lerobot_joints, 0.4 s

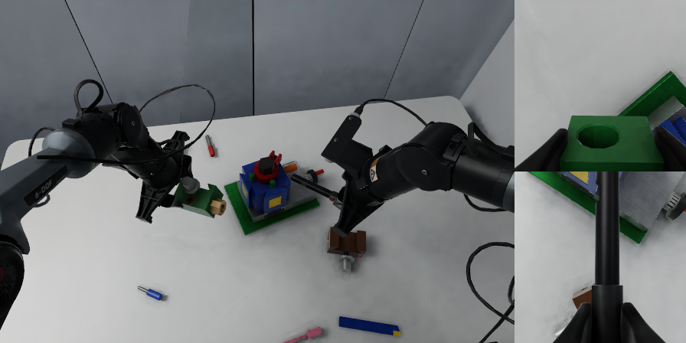R joints 32 87 -56 -1 44 -16, 284 -138 178, 29 18 -94, 74 -67 10, 16. L joints -17 107 -76 -15 53 -73, 362 142 139, 9 -25 -97, 87 -44 20, 49. Camera 10 48 710, 55 -8 -83, -14 -99 0
{"right_j1.pos": 31.8, "right_j2.pos": 86.9, "right_j3.pos": -56.0, "right_j4.pos": -1.5, "right_j5.pos": 44.5, "right_j6.pos": -16.1, "right_grip.pos": 17, "left_j1.pos": -17.2, "left_j2.pos": 107.0, "left_j3.pos": -75.8, "left_j4.pos": -14.6, "left_j5.pos": 52.9, "left_j6.pos": -72.5, "left_grip.pos": 49}

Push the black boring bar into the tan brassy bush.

{"right_j1.pos": 45.2, "right_j2.pos": 92.1, "right_j3.pos": -59.9, "right_j4.pos": -7.6, "right_j5.pos": 45.3, "right_j6.pos": -9.5, "right_grip.pos": 0, "left_j1.pos": -17.2, "left_j2.pos": 107.0, "left_j3.pos": -75.8, "left_j4.pos": -14.6, "left_j5.pos": 52.9, "left_j6.pos": -72.5, "left_grip.pos": 5}
